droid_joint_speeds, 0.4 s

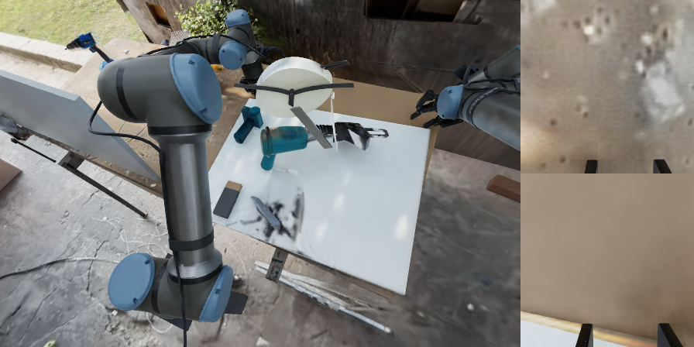R joints -74 -137 -76 -50 121 24, 740 -172 32, -2 51 -86, -13 -86 -50, 50. L joints -77 -136 -70 -69 85 11, 754 398 22, -3 -12 -99, 4 -99 12, 42. Camera 69 -1 759, 41 32 -85, 35 -92 -18

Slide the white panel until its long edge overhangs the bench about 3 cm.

[0.00, 0.11, -0.22, 0.15, -0.01, 0.07, 0.43, -0.02, 0.02, -0.03, -0.01, 0.02, 0.04, 0.52]
